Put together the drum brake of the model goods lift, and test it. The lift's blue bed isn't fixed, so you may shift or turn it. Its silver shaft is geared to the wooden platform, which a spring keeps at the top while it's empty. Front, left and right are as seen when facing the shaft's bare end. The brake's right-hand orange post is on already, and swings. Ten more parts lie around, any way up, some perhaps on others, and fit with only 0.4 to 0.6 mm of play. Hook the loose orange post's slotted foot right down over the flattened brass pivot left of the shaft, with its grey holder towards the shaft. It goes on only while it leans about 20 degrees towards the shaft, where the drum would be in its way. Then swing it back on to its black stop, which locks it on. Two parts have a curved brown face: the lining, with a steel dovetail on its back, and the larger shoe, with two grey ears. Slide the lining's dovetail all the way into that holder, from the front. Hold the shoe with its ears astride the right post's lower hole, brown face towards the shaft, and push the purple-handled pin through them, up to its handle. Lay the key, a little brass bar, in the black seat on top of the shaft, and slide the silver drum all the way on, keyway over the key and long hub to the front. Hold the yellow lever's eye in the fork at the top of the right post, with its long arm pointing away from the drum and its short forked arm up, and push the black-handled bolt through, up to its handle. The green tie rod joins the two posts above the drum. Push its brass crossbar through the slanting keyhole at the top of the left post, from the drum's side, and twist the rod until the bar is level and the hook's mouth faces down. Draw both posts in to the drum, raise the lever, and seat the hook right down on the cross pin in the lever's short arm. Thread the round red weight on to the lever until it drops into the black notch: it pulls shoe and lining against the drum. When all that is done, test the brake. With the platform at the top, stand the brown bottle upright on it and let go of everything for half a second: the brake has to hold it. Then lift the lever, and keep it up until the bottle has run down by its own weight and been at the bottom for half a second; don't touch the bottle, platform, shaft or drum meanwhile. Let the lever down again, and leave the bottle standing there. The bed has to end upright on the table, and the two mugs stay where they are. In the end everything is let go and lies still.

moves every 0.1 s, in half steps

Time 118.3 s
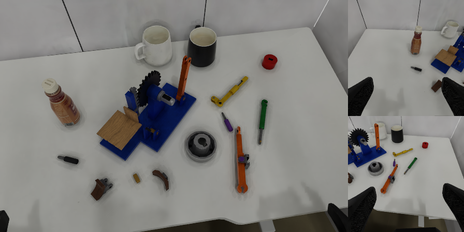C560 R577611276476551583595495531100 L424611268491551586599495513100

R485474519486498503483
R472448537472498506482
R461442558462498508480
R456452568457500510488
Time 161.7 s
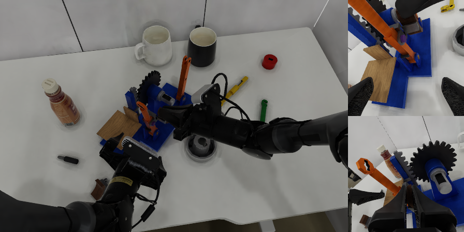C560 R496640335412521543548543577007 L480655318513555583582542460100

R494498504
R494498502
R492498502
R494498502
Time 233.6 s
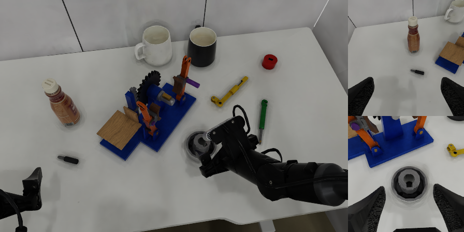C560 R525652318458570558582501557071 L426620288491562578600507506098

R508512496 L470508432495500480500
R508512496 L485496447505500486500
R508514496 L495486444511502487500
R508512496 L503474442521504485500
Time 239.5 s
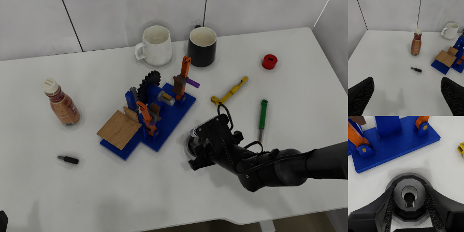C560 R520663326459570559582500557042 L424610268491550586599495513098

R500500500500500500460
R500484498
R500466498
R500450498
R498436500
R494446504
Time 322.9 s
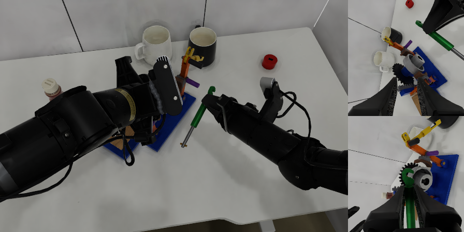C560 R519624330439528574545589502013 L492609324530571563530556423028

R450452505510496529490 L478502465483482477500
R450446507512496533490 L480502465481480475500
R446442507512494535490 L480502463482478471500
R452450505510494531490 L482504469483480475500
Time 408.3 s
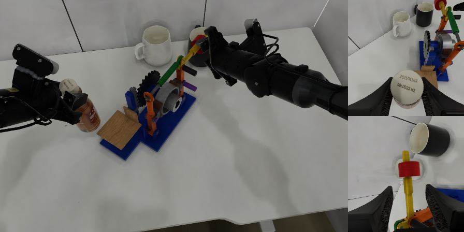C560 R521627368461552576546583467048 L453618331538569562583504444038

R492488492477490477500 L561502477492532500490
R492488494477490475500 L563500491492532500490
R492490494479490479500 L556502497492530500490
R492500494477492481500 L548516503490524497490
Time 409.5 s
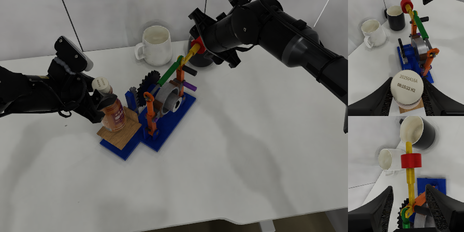C560 R519621366469578554568558455047 L467620333552570549566503425038

R496504494485494485500 L504536492492502500490
R496506496489496489500 L502530492492500500490
R500508498492498492500 L504524492492500498490
R502508500496498496500 L504522492492500498490
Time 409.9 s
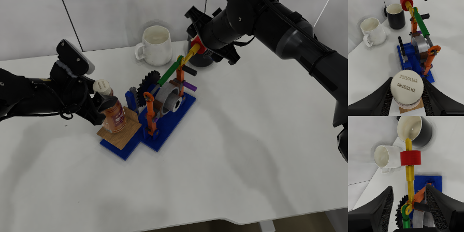C560 R518621365471582550571553454047 L467622333552570549566503425038

R502508500 L504520492492502498490
R502508500 L504520492492502498490
R502506500 L502520492492502498490
R502504500 L502518492492500500490
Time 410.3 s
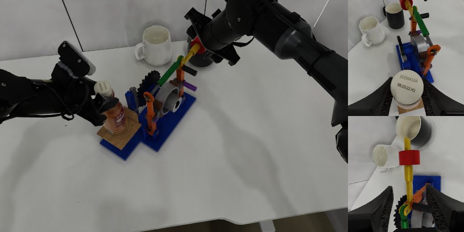C560 R518622365472582549572552454047 L467623333552570548566502425038

L502512492494500500490
L500506494
L500504496
L500502496
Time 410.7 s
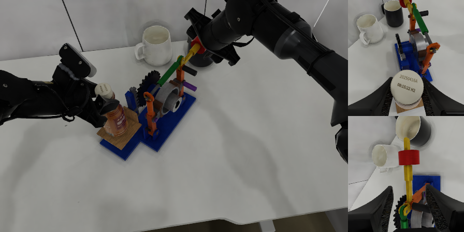C560 R518622365472583549572552454047 L468624333553571547566500425038

hold
hold
hold
hold
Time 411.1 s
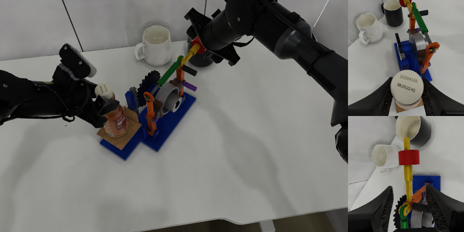C560 R518622365472583549572552454047 L468624332553571546566500425038

L500504500
L502510500
L502514502
L502516504502502498490
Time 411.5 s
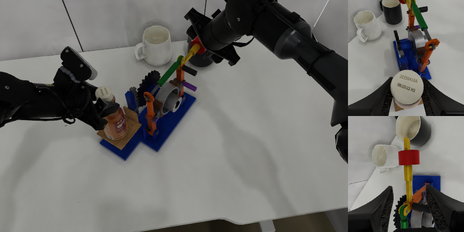C560 R518622365472583549572552454047 L468626332553572545566499425038

L502508506
L502502508
L498500508
L496500508
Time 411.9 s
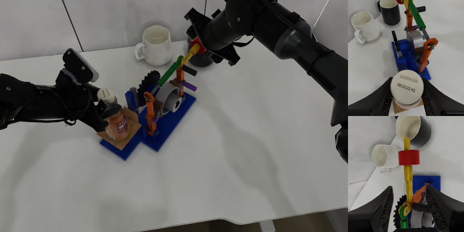C560 R518622365472583549572552454047 L468627332554571545565499424038

L496500508
L496500506
L498500506
L498500504
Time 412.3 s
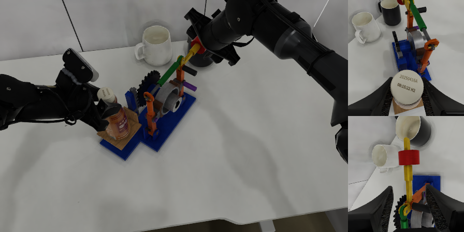C560 R518622365472583549572552454047 L468627332554571545565499424038

hold
hold
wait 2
L500500500500500500531
L500500500500498500531
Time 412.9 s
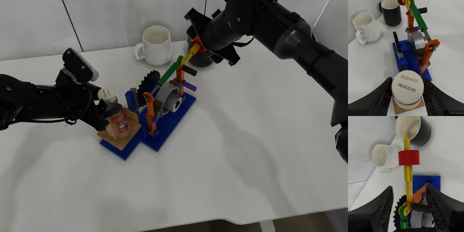C560 R518622365472583549572552454047 L468627332554571546566499424052

L500500500500498500525
L500502498500500502506
L500502496
L500502496
L500502496
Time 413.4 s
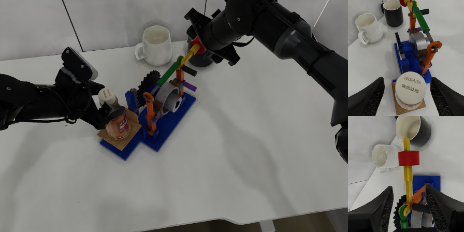C560 R518622365472583549572552454047 L468626333553570547566500425067

hold
hold
hold
hold
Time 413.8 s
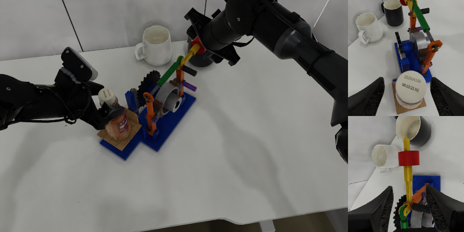C560 R518622365472583549572552454047 L468626333553571547566500425067

hold
L489484487
L475468477
L466458466
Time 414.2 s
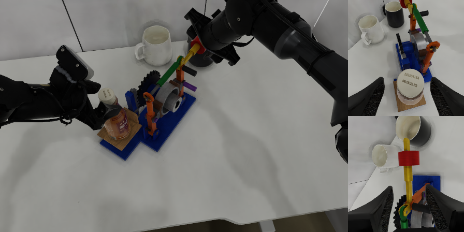C560 R518622365472583549572552454047 L466623331553570548566502425067

L462456462
L460456462
L460456462
L473470474
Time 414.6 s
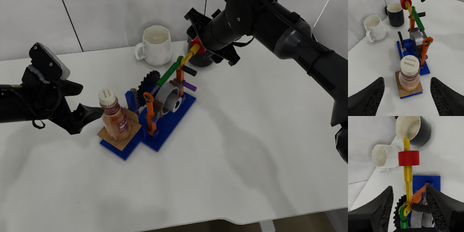C560 R518622365472583549572552454047 L459616325553570548566501425067

L487482489
L496492498
L498494502
L500494502
L498494502
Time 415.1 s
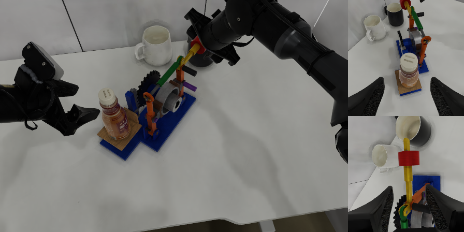C560 R518622365472583549572552454047 L459614324553571547566501425067

L500496502
hold
hold
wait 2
R493518512
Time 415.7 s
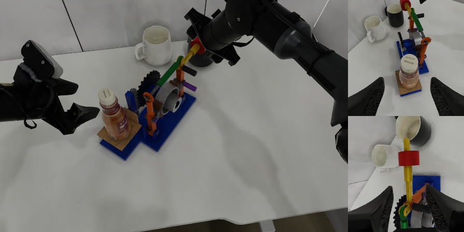C560 R518622365472583549572552454047 L459614325553570547566501425067

R489532521
R487534521
R487532521
R489526521
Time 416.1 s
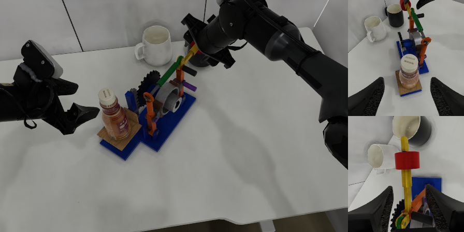C560 R516628368472583548573551453047 L459614325553570547566501425067

R489520521
R489518517
R491514516
R493508512
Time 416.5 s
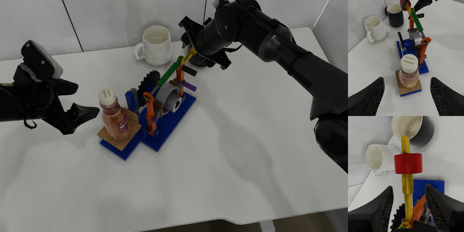C560 R515631370472583548573551453047 L459614325553570547566501425067

R493508512
R493510512
R493512514
R495510512
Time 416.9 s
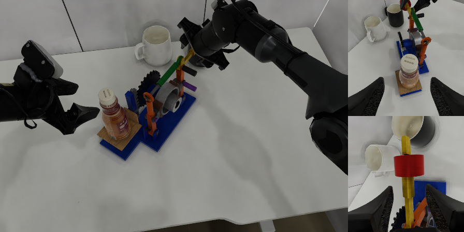C560 R515633371472583548573551454047 L459614325553570547566501425067

R496506508
R496500506
R496498506
R498498506
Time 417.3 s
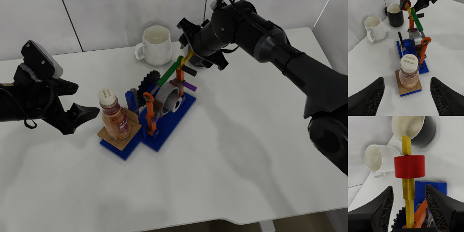C560 R514633371472583548573551454047 L459614325553570547566501425067

R498500504
hold
hold
hold
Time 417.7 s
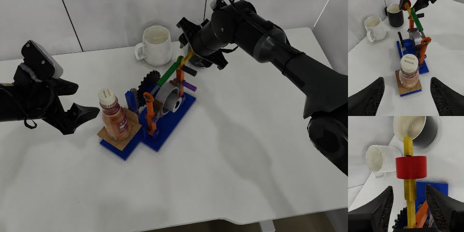C560 R514633372472583549572552454047 L459614325553570547566501425067

R500500500500500498460
R500500500500500498460
R500500500500502498468
R500500500500502500485
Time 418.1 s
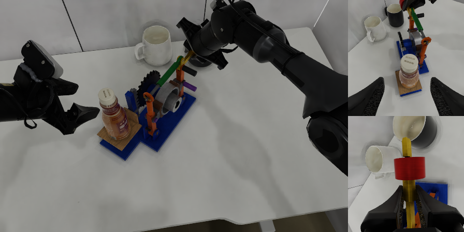C560 R514634372472583549572551454016 L459614325553570547566501425067

R502500500500502500485
R500500500500500500485
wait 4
R502492502512502493490
R502484502525502485490
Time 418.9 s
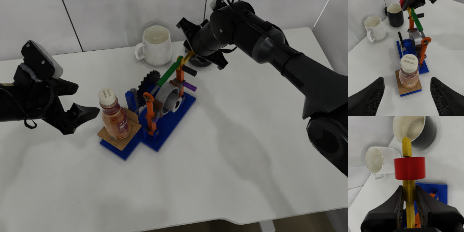C560 R515633372475582551573551454016 L459614325553570547566501425067

R502478504533502480490
R502476504537498476490
R500482504527498483490
R498490502515498491490
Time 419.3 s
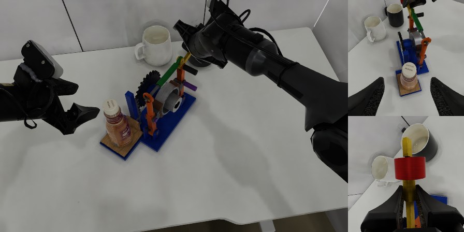C560 R515630373484575564578549462016 L459614325553570547566501425067

R498496500506498498490
R496498498
R494498496
R496498498
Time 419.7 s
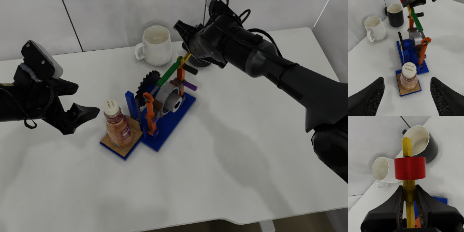C560 R515630373484574565578549463016 L459614325553570547566501425067

R496498498
R496500498
hold
hold
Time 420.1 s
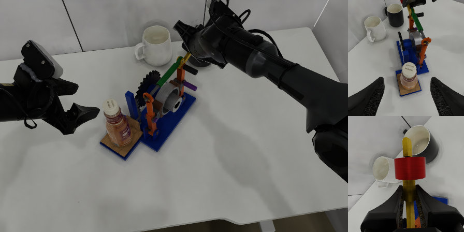C560 R515630373484574565579550463016 L459614325553570547566501425067

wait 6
R500506500490500505490
R500512500481500511490
R502512502481500511490
R502514500477500515490
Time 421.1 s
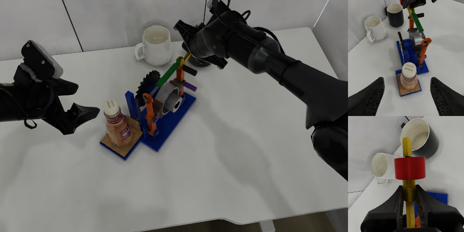C560 R515631373480577561577550461016 L459614325553570547566501425067

R502516500473500517490
R502514500477500513490
R500508500485502509490
R502504500494502504490
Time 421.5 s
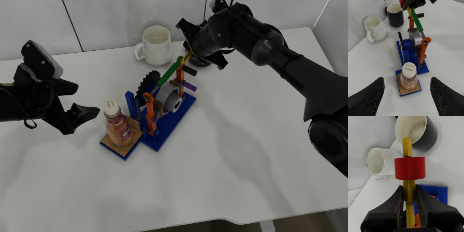C560 R515633372475581553574551456016 L459614325553570547566501425067

R504502502
R504502502
R504500502
hold
hold
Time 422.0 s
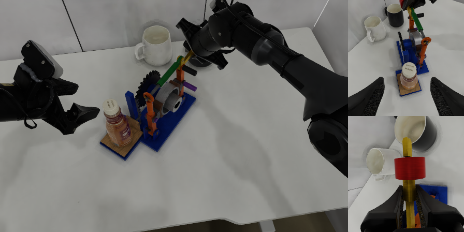C560 R515633372475582552573551455016 L459614325553570547566501425067

hold
hold
R500500500500500500518
R500500500500500500518
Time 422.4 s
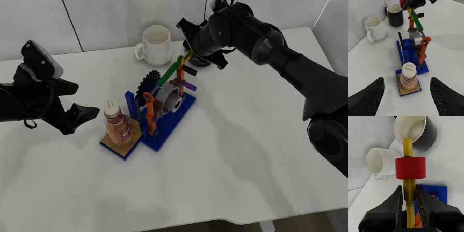C560 R515633372475582552573551455019 L459614325553570547566501425067

R500500500500500500514
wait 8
R507482486
R511464475
R516448463
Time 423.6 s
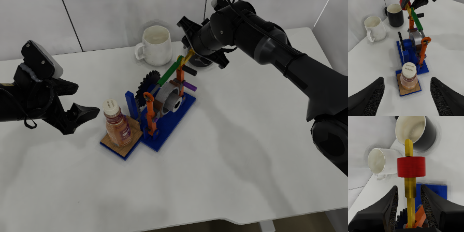C560 R515630371475581552573552455033 L459614325553570547566501425067

R518440457
R521440455
R519444453
R514464465
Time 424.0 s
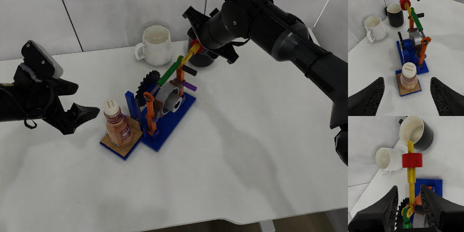C560 R518620366474581553573553456033 L459614325553570547566501425067

R509484476
R507498486
R505504490
R505504490
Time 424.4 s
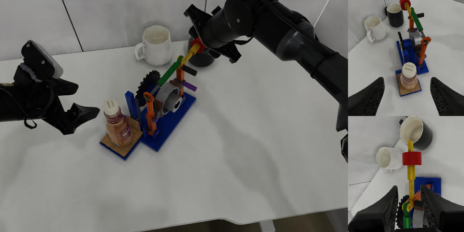C560 R518618365474581553573552456033 L459614325553570547566501425067

R505504490
R504502492
R502498496
hold
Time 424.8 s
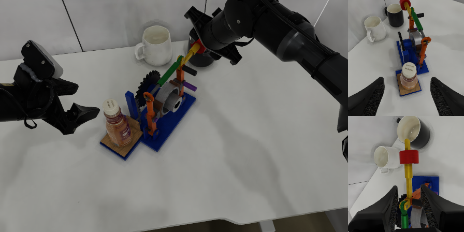C560 R519619363475582552573551455033 L459614325553570547566501425067

hold
hold
hold
hold
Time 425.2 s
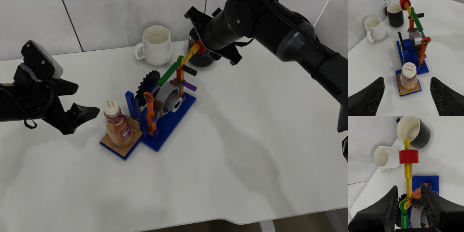C560 R518619363475582552573551455033 L459614325553570547566501425067

hold
hold
hold
hold
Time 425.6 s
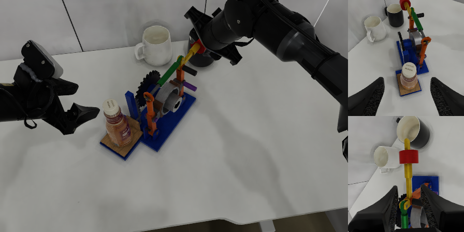C560 R519619363475582552573551455033 L459614325553570547566501425067

hold
hold
hold
hold
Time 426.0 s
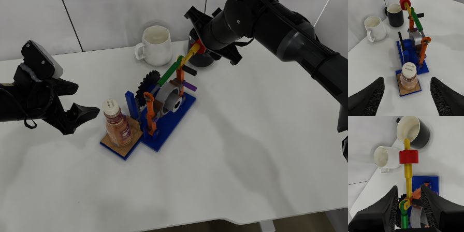C560 R519619363475582552573551455033 L459614325553570547566501425067

done
